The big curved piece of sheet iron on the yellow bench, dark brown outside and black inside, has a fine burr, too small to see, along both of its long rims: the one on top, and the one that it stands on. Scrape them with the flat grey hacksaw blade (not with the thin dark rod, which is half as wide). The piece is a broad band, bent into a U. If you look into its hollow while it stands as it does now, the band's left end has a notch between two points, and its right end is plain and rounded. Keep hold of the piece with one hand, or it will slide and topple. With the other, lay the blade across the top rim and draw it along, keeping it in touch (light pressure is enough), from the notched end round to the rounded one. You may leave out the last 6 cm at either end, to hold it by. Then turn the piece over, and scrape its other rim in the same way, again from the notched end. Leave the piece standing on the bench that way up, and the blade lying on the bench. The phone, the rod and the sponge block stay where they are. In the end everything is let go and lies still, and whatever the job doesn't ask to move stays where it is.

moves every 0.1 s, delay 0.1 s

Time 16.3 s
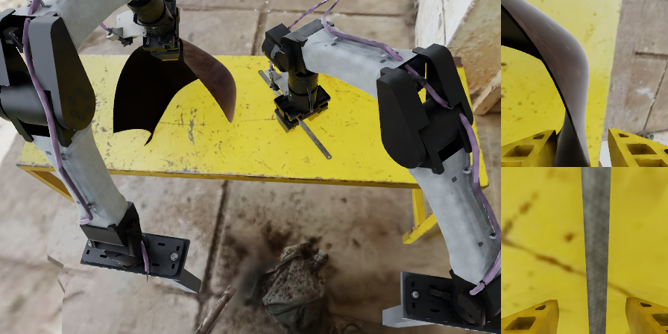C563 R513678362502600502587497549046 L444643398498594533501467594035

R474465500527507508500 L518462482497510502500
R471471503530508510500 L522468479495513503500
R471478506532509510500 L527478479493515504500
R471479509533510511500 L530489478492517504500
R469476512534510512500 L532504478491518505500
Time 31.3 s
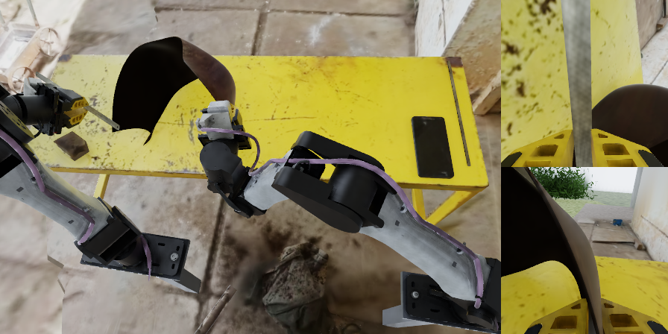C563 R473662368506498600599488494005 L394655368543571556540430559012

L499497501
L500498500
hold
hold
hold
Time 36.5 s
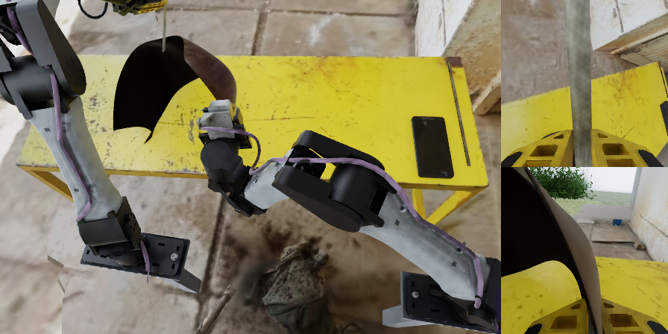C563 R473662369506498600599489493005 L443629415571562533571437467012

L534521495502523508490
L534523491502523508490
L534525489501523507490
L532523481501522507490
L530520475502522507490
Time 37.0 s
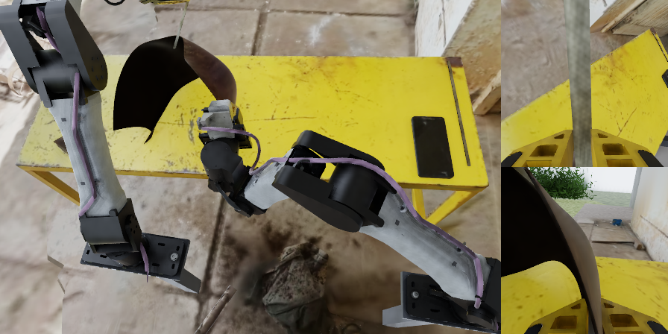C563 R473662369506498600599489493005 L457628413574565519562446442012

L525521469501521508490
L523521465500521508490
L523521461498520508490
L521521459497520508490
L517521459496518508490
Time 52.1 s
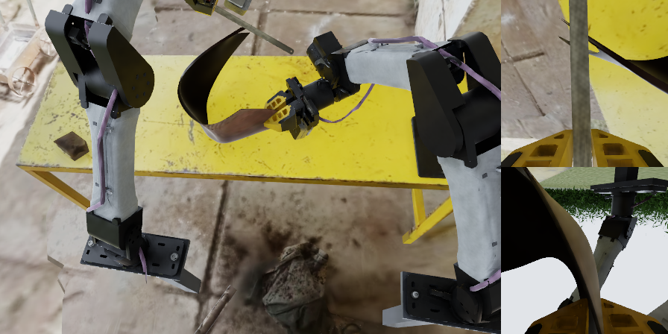C563 R492649347409510461540506408005 L468625402504596528459527413012

L489508504
L489511505
L486508502499499501490
L483506500498499502490
R498500499 L479503498498499502490
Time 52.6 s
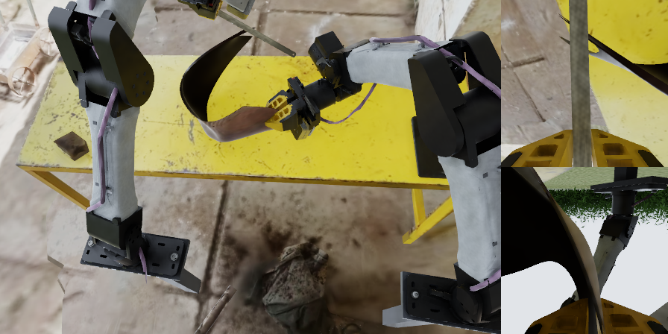C563 R492649347408510461539502408005 L470629404508596527458527413012

R498500500 L476501496497499503490
R498500500 L473501494496500503490
R498500500 L471502492495501502490
R498500500 L468504489494501502490
R498500500 L466506486493501503490
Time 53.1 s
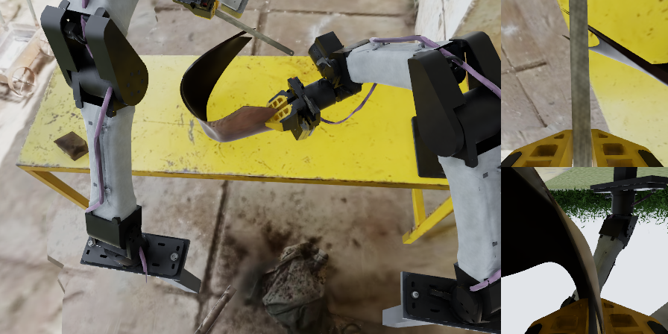C563 R492649347408510461539502408005 L467629404512596526457528414012

R498501500 L465508483491501504490
R498501500 L467509483491501503490
R498501500503499500497 L467509481491499503490
R498501500503499500497 L466509478490498504490
R498501500503499501497 L467508477490496505490
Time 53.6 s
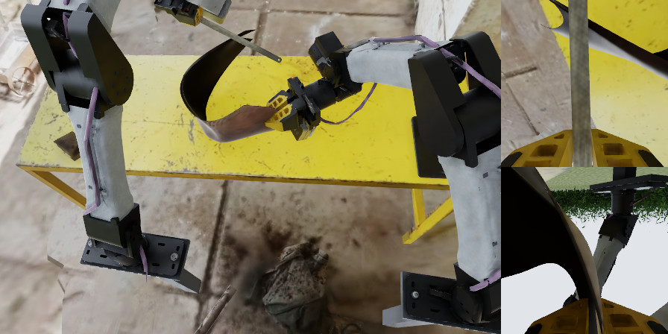C563 R492649347408510461539500408005 L460631401514597519456524413012

R498501500504499501497 L468507476491495505490
R498501500503500501497 L468507475490494505490
R498501500503500502497 L467507473490493505490
R498501501503500502497 L467506474491491505490
R499501500504500501497 L468506471491490505490
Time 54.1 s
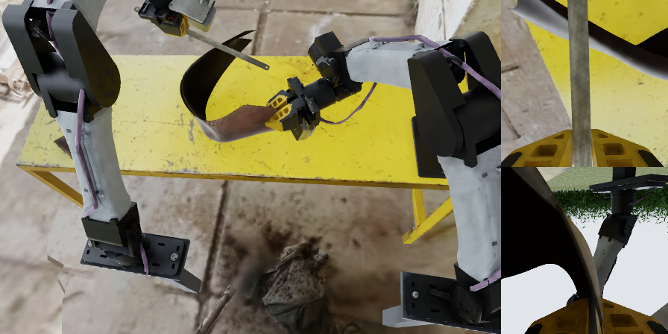C563 R492649347408510461539500408005 L452633395513598511460516410012

R499501500504499501497 L469506471491489505490
R499501500504499501497 L469506471491488504490
R499501500504500501497 L470507470491486504490
R499501501503500501497 L469509468490485504490
L471509467490484503490
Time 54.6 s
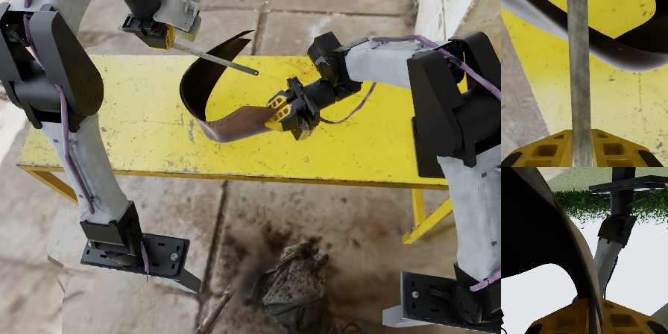C563 R492649347409511461539501408005 L444634387513599506470509405012

R499501501503500501497 L472509467491484503490
R499501501503500501497 L474510465491483501490
L476510463491482500490
R499501501503500501497 L478511462491482498490
R499501501503500501497 L481512461491482497490
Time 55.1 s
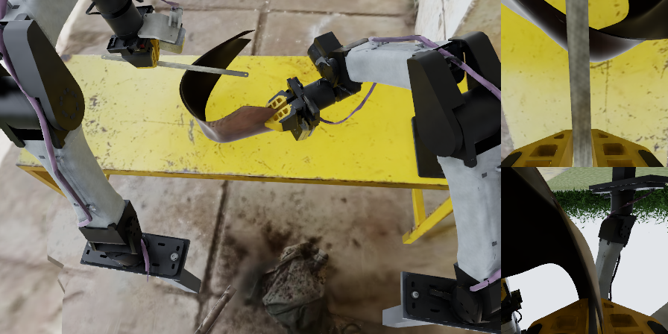C563 R492649347409511461539501408005 L437636377515599501488503401012

L485513460491481495490
R499501501503500501497 L489513459490481494490
R499501501503500501497 L493513458489480493490
L497513457489480492490
R499501501503500501497 L501514456488480490490
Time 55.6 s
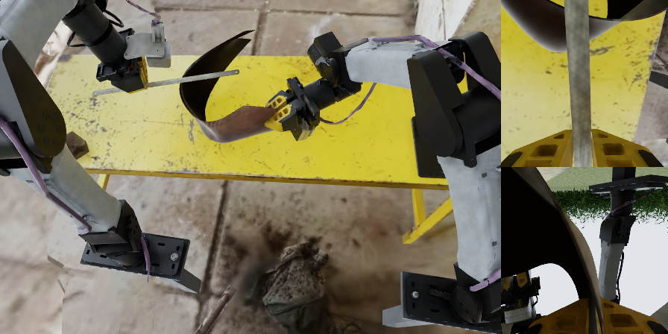C563 R492649347409511461539501408005 L433640365524597499509497400012

R499501501503500501497 L504514455488480490490
R499501501503500501497 L509515457487480489490
R499501501503500501497 L512515457487480488490
R499501501503500501497 L517516458485480487490
L520517458484481487490
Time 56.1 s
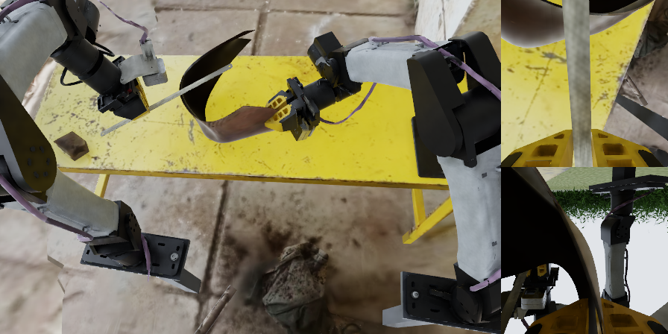C563 R492649347409511461539501408005 L434644353537593500531487406012

L524518458483482487490
L527516461484481487490
R499501501503500501497 L528511468487480487490
R499501501503500501497 L529508472488479488490
L531504475488479488490
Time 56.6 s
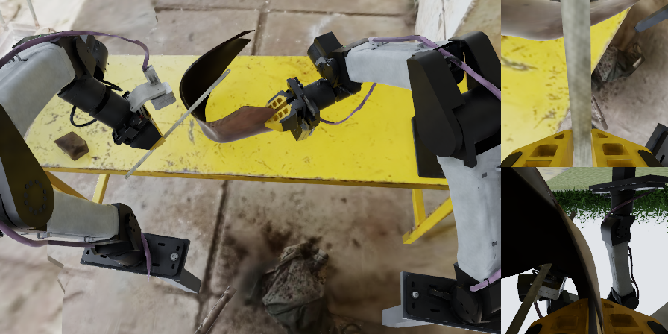C563 R492649347409511461539501408005 L442650339551586495546468417012

L532502476487479488490
L533498478487479489490
R499501501503500501497 L534495480486479489490
L534493480486479491490
L533492482485479493490
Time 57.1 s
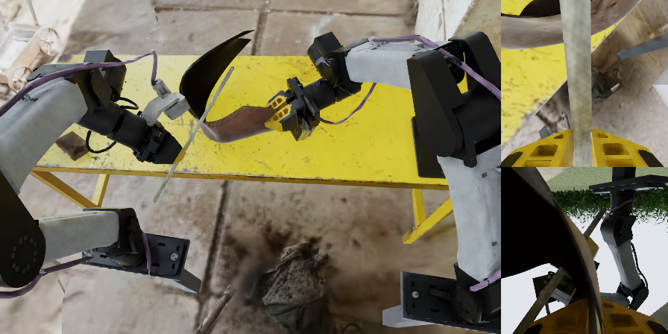C563 R492649347409511461539501408005 L452650331559581499557457430012

L533488487486478494490
L533484491487478495490
L531486496487478498490
L529489499486477501490
L527490504487477504490
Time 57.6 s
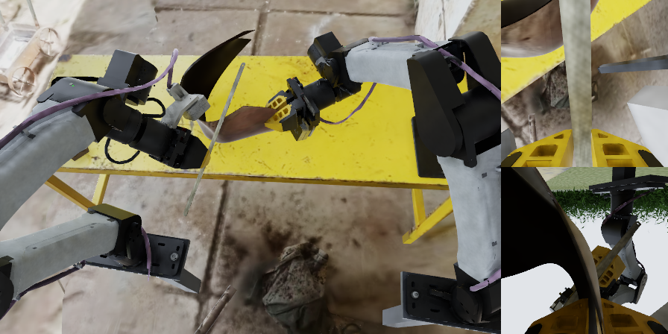C563 R492649347409511461539501408005 L465645325563578500566447446012

L526490506489477505490
L525492507491477507490
L524493507492477509490
L523493508494478510490
L522493510495479511490
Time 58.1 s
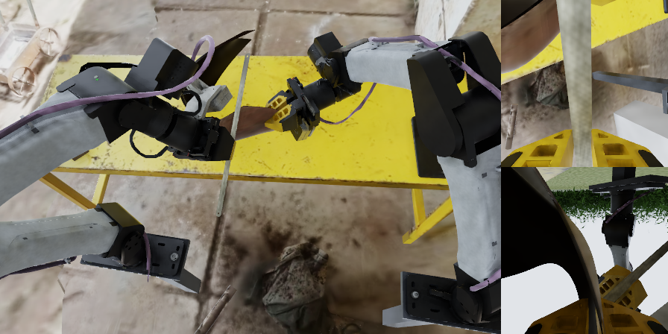C563 R492649347409511461539501408005 L478640325556583504579448468012

L519497510495481512490
L517500510494483514490
L515508508494485516490
L515511508494486517490
L514515507495488518490
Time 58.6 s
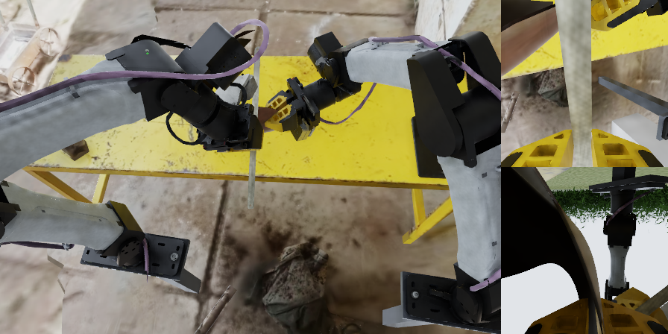C563 R492649347409511461539501408005 L489639327541591506590460484012

L513516507495489519490
L510516506495490520490
L508514505495491521490
L505514504495493522490
L502515503494495523490
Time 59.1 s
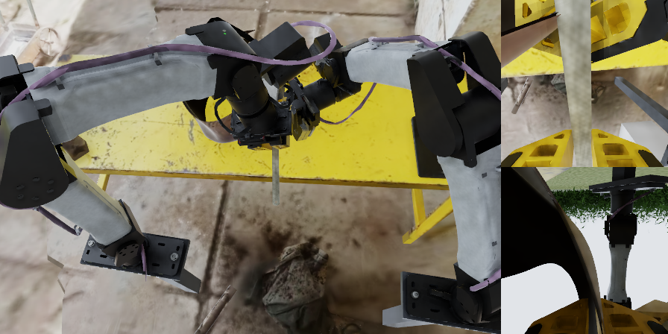C563 R492649347409511461539501408005 L498645331521598502598480494012

L493498498497496516490
L488484494498497507490
L484480491499498503490
L484477490499498502490
L486479492
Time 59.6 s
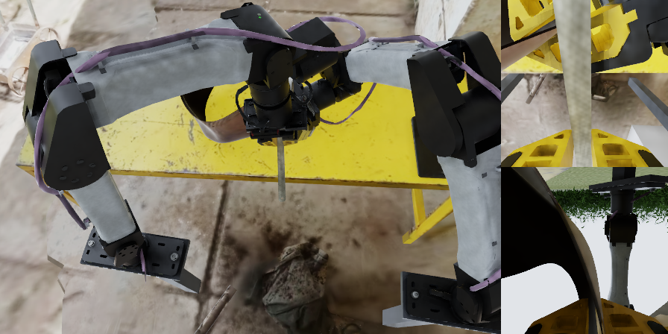C563 R492649347409510461539501408005 L499643332509600501600491496012

L489485493
L490491494499498502490
L491494495499498502490
L492494495
L493494496
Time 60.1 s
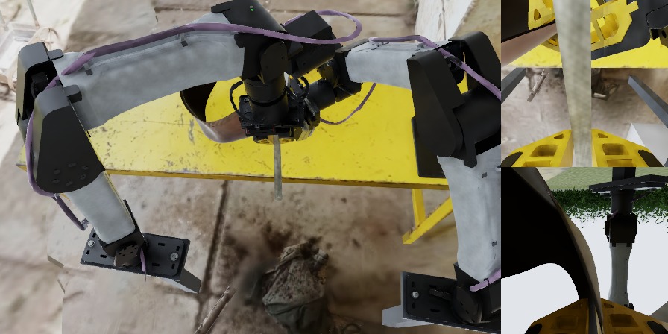C563 R492649347409510461539501408005 L498641331509600501600491497012

L494494496
L496494497
L498496499
hold
hold
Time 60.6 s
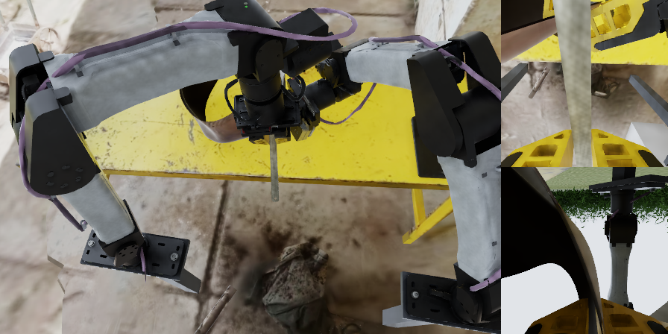C563 R492649347409510461539501408005 L496639330508600500600492499012

hold
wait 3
R499499501503500501540 L497494502501499500490
R499497501503500501540 L493486504502497500490
R499491502503500503528 L483476508503495500490
R500479505503500507500 L474468511504493500490
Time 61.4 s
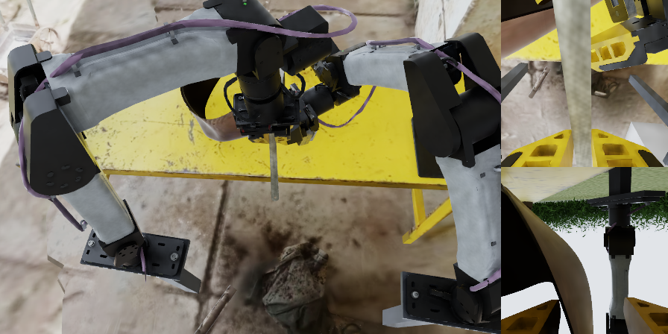C563 R492654345410518461539497408044 L496637330508600501600492499012

R500473507504500510500 L471468511504493501490
R502471508504500511500 L463475514503491502490
R503470510505501512500 L458484514502491503490
R504470512506501512500 L456491514501491504490
R509469515507503512500 L453498512501493504490
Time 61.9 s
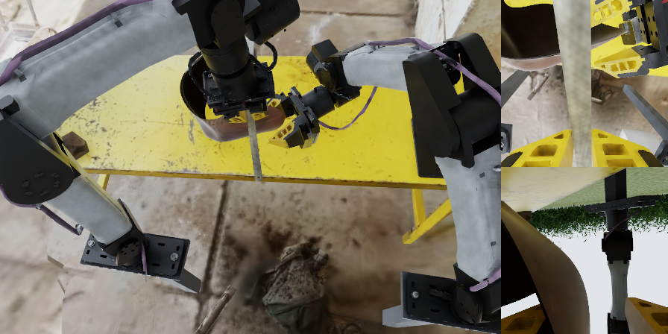C563 R492655344410520460539493408045 L488626334510599506599489508012

R513467516507504512500 L452506510500495504490
R518466519508506511500 L451510510499495504490
R523464520508507511500 L453513511499496504490
R525459521509507510500 L455516511499497503490
R525453522511507511500 L456519510499498503490
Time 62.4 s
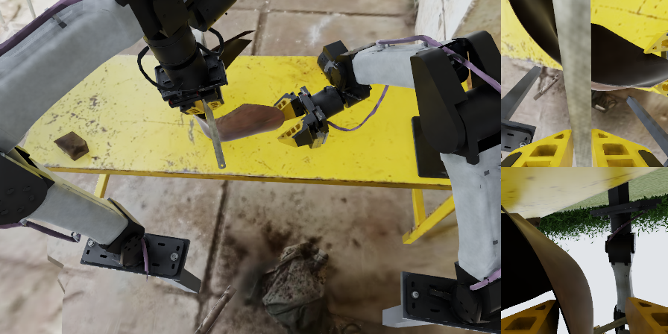C563 R498658347409522464534489407045 L468625339507599508597491522012

R525448521513507510500 L458521512499499502490
R524445520513507509500 L461523514499499501490
R523445519513507508500 L463524515500499501490
R522445517512506507500 L465527516500499501490
R521445517512506506500 L467528517500500500490
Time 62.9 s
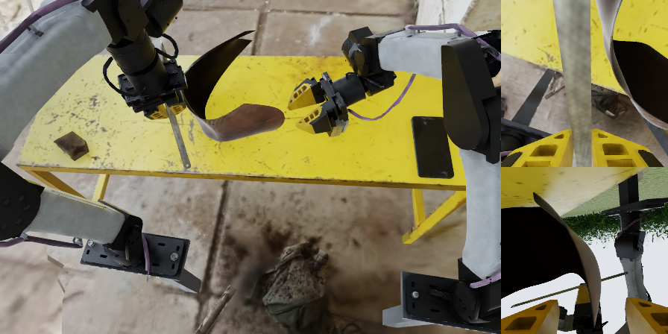C563 R508653352408527473526491404045 L450632343503600505595496531012

R521443517512506505500 L468529519500499500490
R520439518513506504500 L470530522500499500490
R520435519514506504500 L472532525500499500490
R519435518514506504500 L473535527499499500490
R517440516513505504500 L474537529499498500490
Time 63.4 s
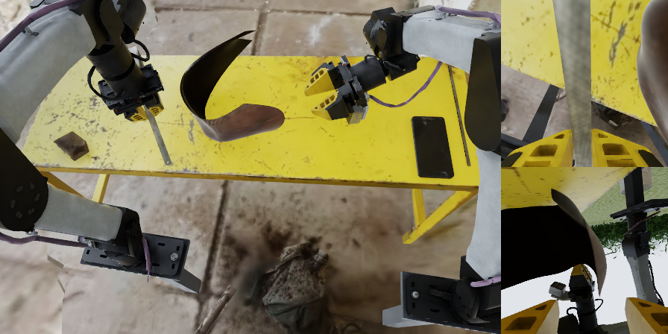C563 R515647355409534479519490402045 L438640349501600505593497537012

R515444513512504505500 L474537530499498500490
R514446512512504505500 L475537531500497500490
R510451510512503507500 L483528522
R506453508513502508500 L484528522500499500490
R502456508513501510500 L483530524499498500490
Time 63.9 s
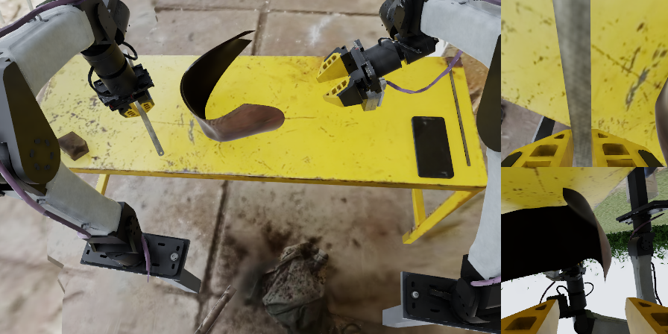C563 R521640358411542483514490402045 L428652360501600504590498543012

R501457508513501510500 L478536528498496500490
R500457509514501511500 L477539531499496500490
R500457509514501511500 L480535531501497501490
R500459508513501511500 L483531527
R499468507510500510500 L487528522502499501490
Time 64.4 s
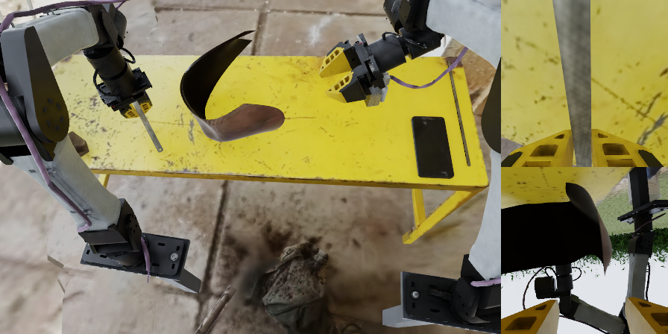C563 R521636359410542486513495401045 L421664368500600500587500548012

R497482504505500508500 L489525516
R497494501501499506500 L491523512
R497500499499500503500 L492521510
R498502499 L492521506
R499504499 L493518503
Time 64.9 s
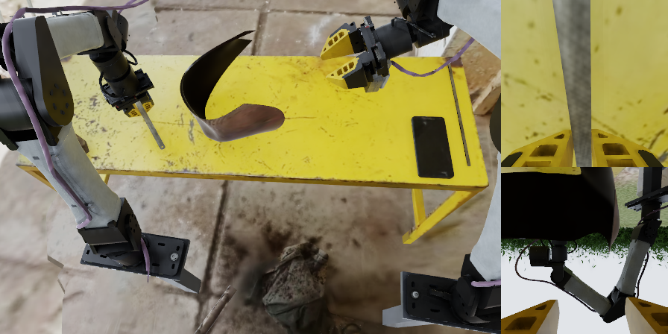C563 R521628360407536489513505401045 L420670373500600502587499549012

R500504498 L493517501
R500504498 L494519498
R500503498 L495521497498500500490
R500502499 L495523496
L495520495497500500490
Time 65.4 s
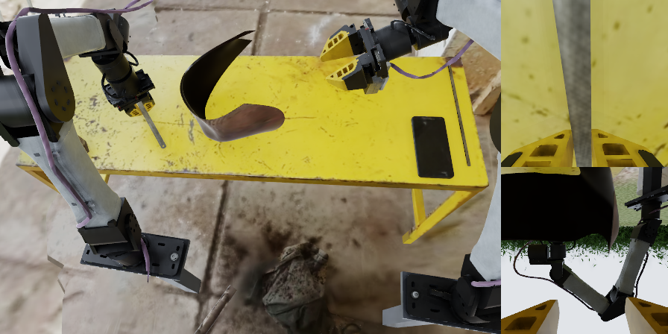C563 R521629360407536489513503401045 L419673375500600504587498549012

L495517495497499500490
L495517494497500500490
L495517494497500500490
L495517494497500500490
L495517494497499500490
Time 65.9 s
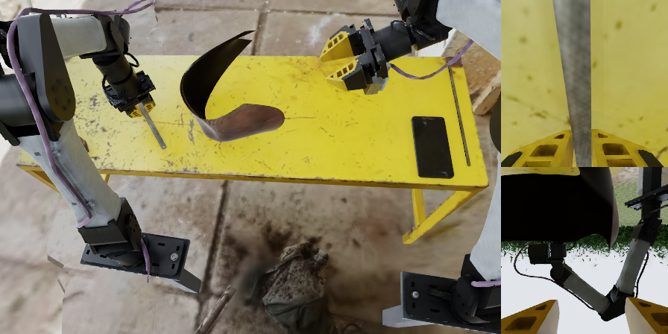C563 R521629360407536489513503401045 L419673375500600504587498549012

L495516494497500500490
L496512495497500501490
L498507497
L498505498
L498504498
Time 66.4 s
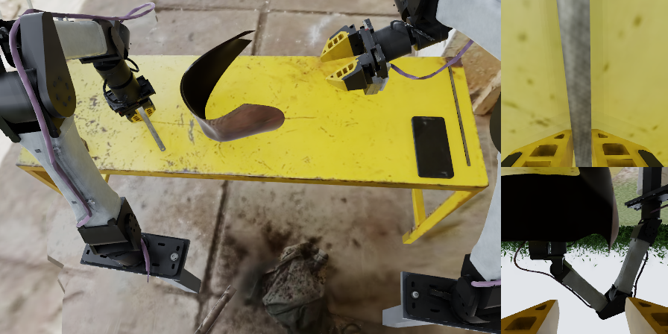C563 R521629360407536489513503401045 L418677373501600501586499551012

L498503498
L498503498
L498502498
L498502499
hold
hold
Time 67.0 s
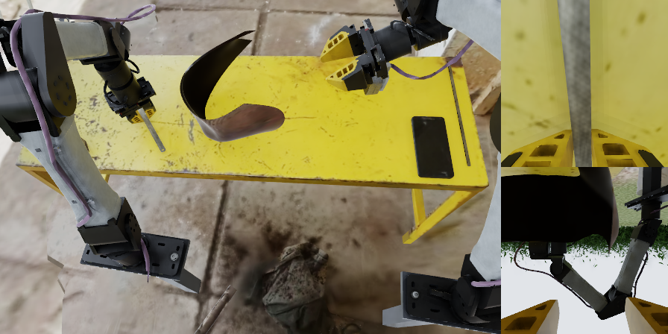C563 R521629360407536489513503401045 L418677373501600501586499550012

hold
hold
L498499500500501501525
L498499500500501501525
L500495500500500500520
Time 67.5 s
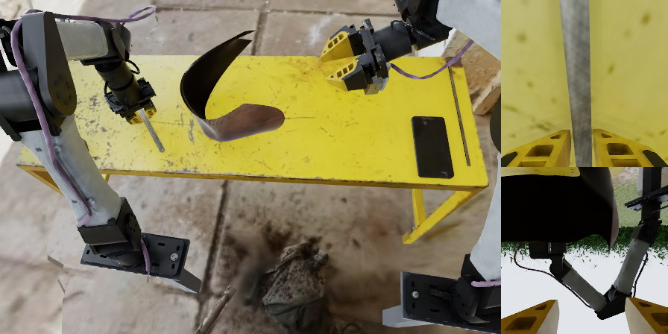C563 R521629360407536489513503401045 L417678373499600500587501550025

L504491501
L505481501
L505472502
L505460502
L506449504502499497500
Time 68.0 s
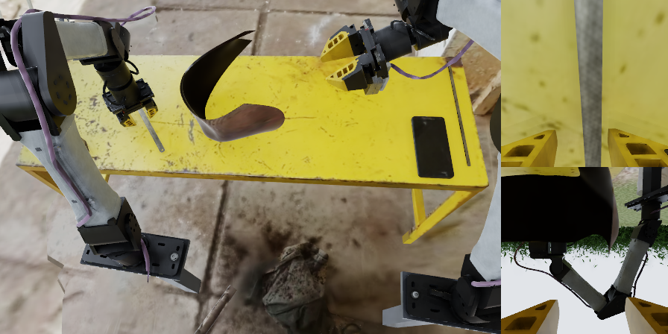C563 R521629360407536489513503401045 L416677372497600499587503549035

L506444503503499497500
L507444501503499497500
L507458497502499496500
L508470495501499496500
L508479495501499496500
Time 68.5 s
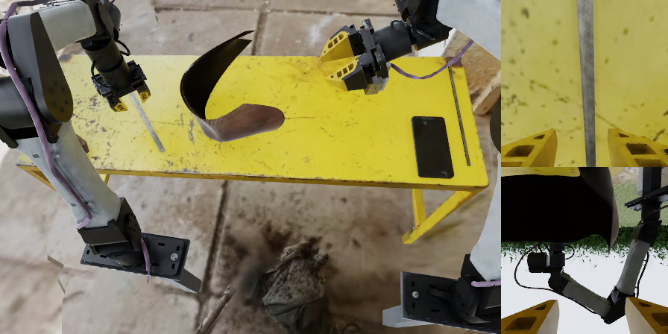C563 R521629360407536489513503401045 L416665374496600500587503549035

L508481497502499496500
L507481500503499496500
L507480500503499496500
L507482501503499497500
L506487502503499497500
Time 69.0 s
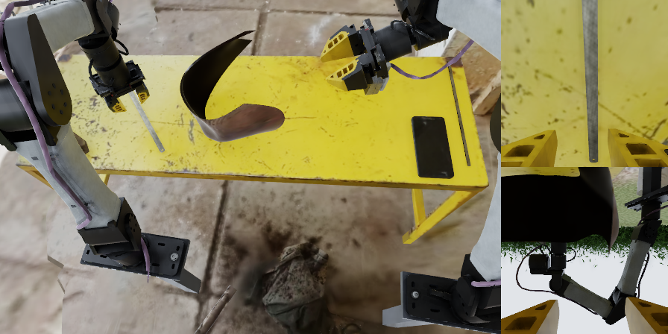C563 R521629360407536489513503401045 L416662373497600499587503549035

L505494501
L503500500
L502502501
L500501501
L500501502
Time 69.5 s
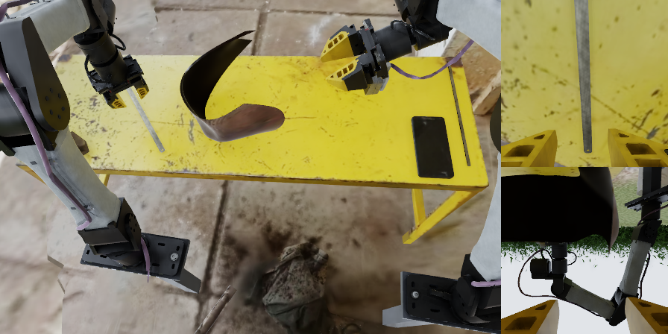C563 R521629360407536489513503401045 L418660373499600501587500549035

L499501502
L499502501
L499502501
L500502500
L500502500
L500502500
L500502500
L500502500
L500502500
L500502500
L500502500
L500502500
L500502500
L500502500
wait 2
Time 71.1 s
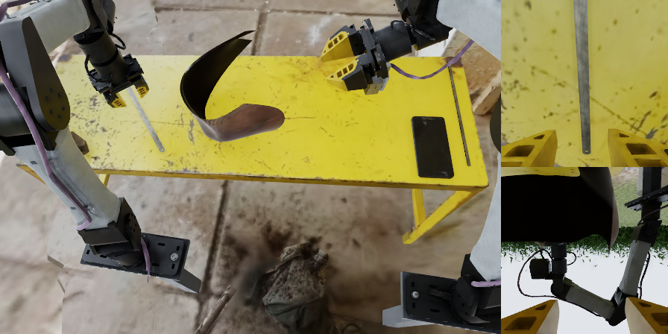C563 R521629360407536489513503401045 L418660373499600502587500550035

hold
hold
hold
hold
hold
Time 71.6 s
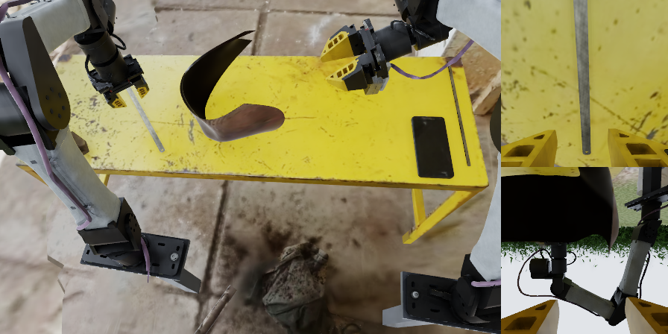C563 R521629360407536489513503401045 L418660373500600501587500550035

hold
hold
hold
hold
hold
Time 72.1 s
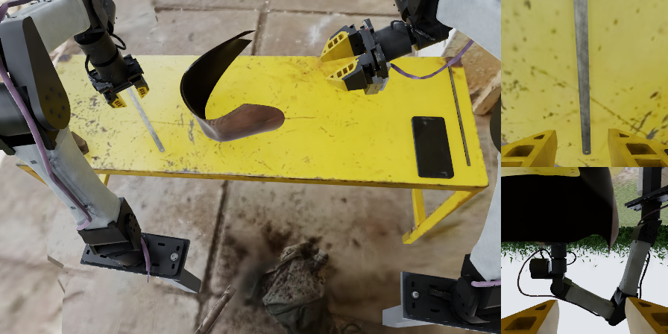C563 R521629360407536489513503401045 L418660373500600501587500550035

done
